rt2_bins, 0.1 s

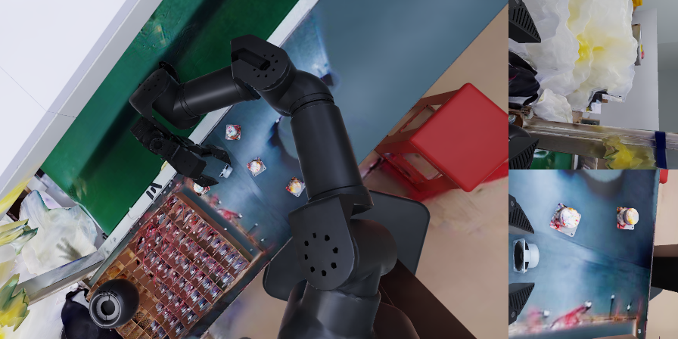R 321 -256 39, -46 18 -87, 34 94 2, 61. L 481 349 240, 94 -23 -25, -24 -97 -2, 108. Camera 94 -336 853, 16 6 -99, -96 -24 -17

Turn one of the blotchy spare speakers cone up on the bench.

0 128 128 128 128 127 128 109 128 128 128 128 128 128 0
